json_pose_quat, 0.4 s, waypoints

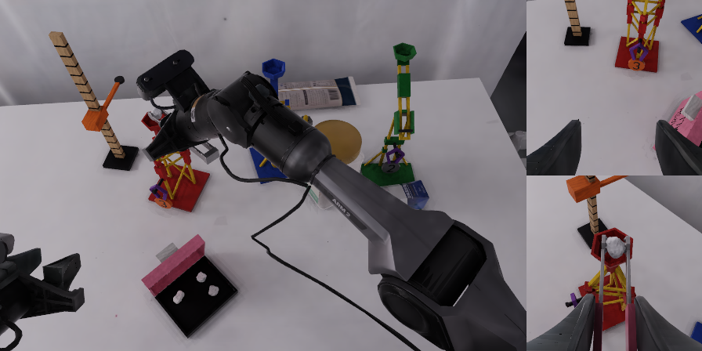R 436 140 236, 51 51 -69, 70 -72 -1, 26. L 233 293 213, 78 -15 -61, -19 -98 0, 47. Camera 3 5 707, 58 1 -82, -4 -100 -4
{"right": {"position": [0.436, 0.140, 0.236], "rotation": [0.154, -0.852, -0.343, -0.364], "gripper": 0.026}, "left": {"position": [0.233, 0.293, 0.213], "rotation": [0.043, 0.893, -0.086, 0.440], "gripper": 0.047}}

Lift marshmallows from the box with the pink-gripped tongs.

{"right": {"position": [0.440, 0.149, 0.245], "rotation": [0.164, -0.842, -0.348, -0.377], "gripper": 0.021}, "left": {"gripper": 0.048}}
